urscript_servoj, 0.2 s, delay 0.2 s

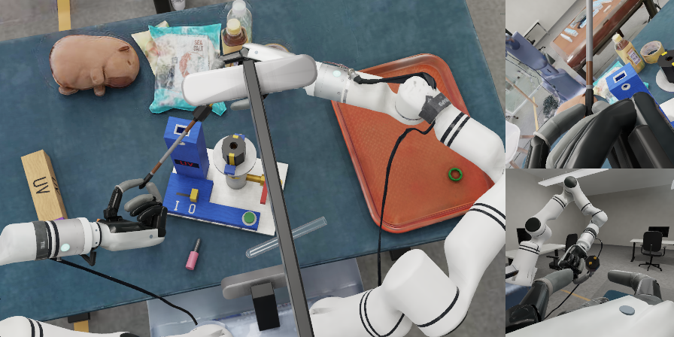R joints 39 -69 66 -92 -3 -22 -14, 397 -9 462, -49 87 12, 87 49 0, 41, tips 1 92 128, -12 128 152, -14 79 83, -30 81 74, -49 81 77. L joints -67 -19 13 -108 151 70 77, 305 156 378, 91 -32 -28, -42 -67 -61, 7, tips 2 96 114, 26 107 140, 27 71 84, 38 79 72, 51 86 60. Camera -53 46 1417, 31 -7 -95, -22 -98 0
servoj([0.6779, -1.1968, 1.1569, -1.6002, -0.0493, -0.3878, -0.2364]) # right
rq_move(154) # right
set_thumb([0.001, 0.092, 0.128]) # right
set_index([-0.012, 0.128, 0.152]) # right
set_middle([-0.014, 0.079, 0.083]) # right
set_ring([-0.030, 0.081, 0.074]) # right
set_little([-0.049, 0.081, 0.077]) # right
servoj([-1.1780, -0.3319, 0.2342, -1.8920, 2.6275, 1.2220, 1.3465]) # left
rq_move(238) # left
set_thumb([0.002, 0.096, 0.114]) # left
set_index([0.026, 0.107, 0.140]) # left
set_middle([0.027, 0.071, 0.084]) # left
set_ring([0.038, 0.079, 0.072]) # left
set_little([0.051, 0.086, 0.060]) # left

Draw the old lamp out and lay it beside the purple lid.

servoj([0.7046, -1.0758, 1.0750, -1.6888, -0.1457, -0.2705, -0.2635]) # right
rq_move(126) # right
set_thumb([0.001, 0.091, 0.130]) # right
set_index([-0.012, 0.130, 0.152]) # right
servoj([-0.9375, -0.4490, 0.2997, -1.9680, 2.5059, 1.1899, 1.5535]) # left
rq_move(255) # left
set_thumb([0.002, 0.096, 0.115]) # left
set_index([0.026, 0.108, 0.140]) # left
